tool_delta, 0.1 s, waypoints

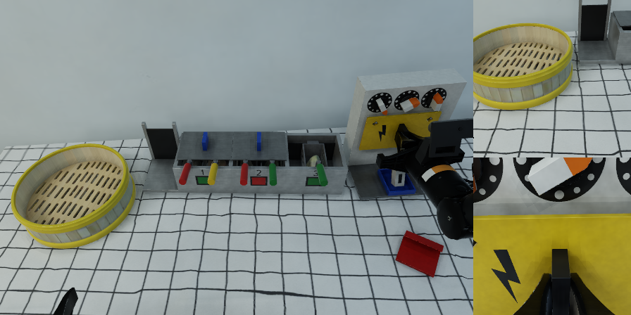R 297 456 502, -5 17 98, 100 -1 5, 9. L -273 399 170, 1 27 96, 100 2 -2, 100. Camera 564, -4 70 71, 100 5 0

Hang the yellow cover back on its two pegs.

R500499505501499500491 L500500500
